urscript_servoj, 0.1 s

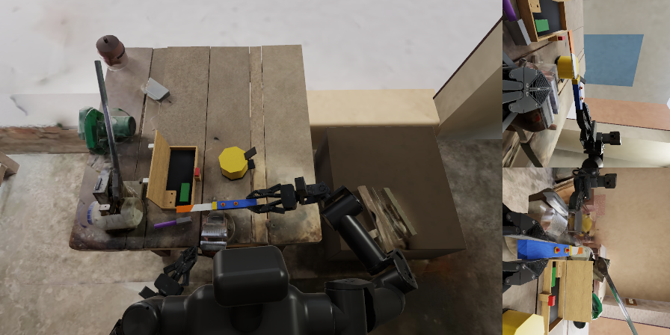R joints -16 -44 28 -111 -34 10 62, 359 -10 190, -7 98 -19, 100 7 0, 28. L joints 77 37 6 -129 19 -41 -9, 202 180 167, 84 -53 -6, -53 -85 7, 0. Camera 17 -13 1265, 41 0 -91, -1 -100 0
servoj([-0.2726, -0.7643, 0.4817, -1.9300, -0.5979, 0.1729, 1.0806]) # right
rq_move(186) # right
servoj([1.3478, 0.6429, 0.1017, -2.2538, 0.3279, -0.7095, -0.1573]) # left
rq_move(255) # left

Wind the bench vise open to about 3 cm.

rq_move(255) # right
servoj([1.2932, 0.6221, 0.0585, -2.1730, 0.3516, -0.7423, -0.1636]) # left
